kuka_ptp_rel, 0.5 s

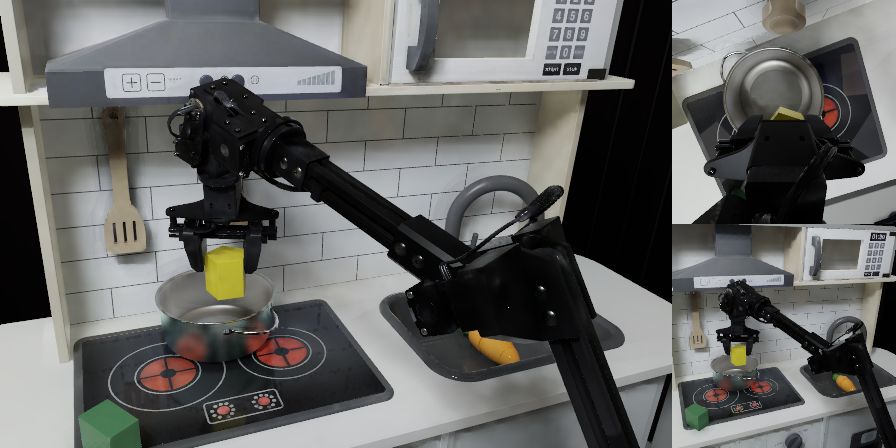R joints 25 31 -48 -11 96 45, 409 156 108, 25 -9 -96, -38 -92 -1, 37. Camera -99 289 356, 83 -41 -38, -42 -90 4

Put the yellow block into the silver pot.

PTP_REL {A1 1.16, A2 2.17, A3 -2.20, A4 -0.15, A5 0.21, A6 0.95}
GRIP(0.0)
